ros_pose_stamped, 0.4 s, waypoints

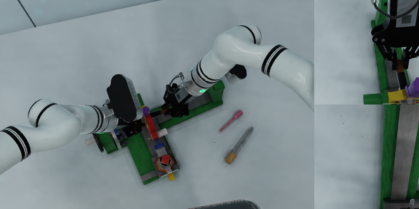R 360 -46 86, -5 44 -90, -99 -14 -1, 13. L 351 36 105, 10 -45 -89, -99 -9 -7, 33. Camera 112 49 1063, 26 -7 -96, -26 -97 0
right_pose: {position: {x: 0.3598, y: -0.0464, z: 0.0857}, orientation: {x: -0.735, y: 0.639, z: 0.166, w: 0.153}}
right_gripper: {position: 0.0128}
left_pose: {position: {x: 0.3511, y: 0.0365, z: 0.1045}, orientation: {x: 0.714, y: -0.660, z: 0.195, w: 0.133}}
left_gripper: {position: 0.0327}

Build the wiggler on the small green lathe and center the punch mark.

right_pose: {position: {x: 0.3597, y: -0.0464, z: 0.0857}, orientation: {x: -0.734, y: 0.640, z: 0.166, w: 0.154}}
right_gripper: {position: 0.0000}
left_pose: {position: {x: 0.3481, y: 0.0366, z: 0.1029}, orientation: {x: 0.750, y: -0.601, z: 0.144, w: 0.236}}
left_gripper: {position: 0.0341}
